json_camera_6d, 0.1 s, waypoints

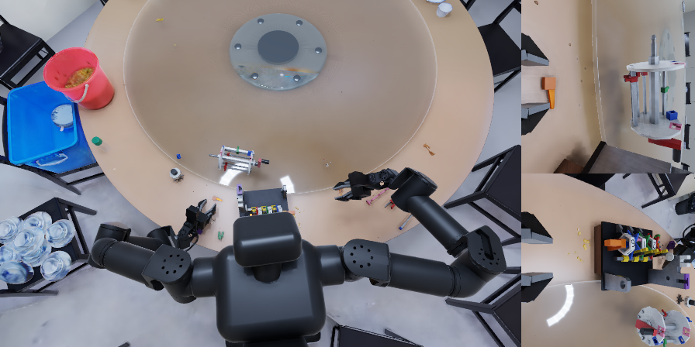R 310 79 1066, -63 31 71, -9 -94 33, 33. L -238 146 1248, 38 -58 72, 90 40 -15, 43. Camera 1258, -2 -33 -94
{"right": {"position": [0.310, 0.079, 1.066], "rotation": [-0.772, -0.142, -0.619, -0.092, -0.939, 0.330], "gripper": 0.033}, "left": {"position": [-0.238, 0.146, 1.248], "rotation": [0.197, -0.709, -0.677, 0.904, 0.398, -0.155], "gripper": 0.043}}

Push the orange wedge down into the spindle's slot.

{"right": {"position": [0.310, 0.079, 1.065], "rotation": [-0.770, -0.144, -0.621, -0.091, -0.939, 0.332], "gripper": 0.034}, "left": {"position": [-0.238, 0.142, 1.253], "rotation": [0.203, -0.701, -0.683, 0.898, 0.412, -0.156], "gripper": 0.044}}
